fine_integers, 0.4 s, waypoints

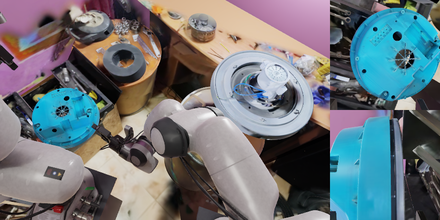R 273 374 158, 25 97 -1, 0 -1 -100, 84. L 296 649 489, -3 -22 -97, -11 -97 22, 83. Camera -2 1 1110, 46 7 -89, 30 -95 8
27258,37438,15827,-15669,1969,-1980,8404,29616,64879,48853,29112,-1586,-208,8300

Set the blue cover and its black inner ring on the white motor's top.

27406,38262,15783,-15648,1991,-1990,8022,29621,64878,48860,29127,-1578,-211,8284
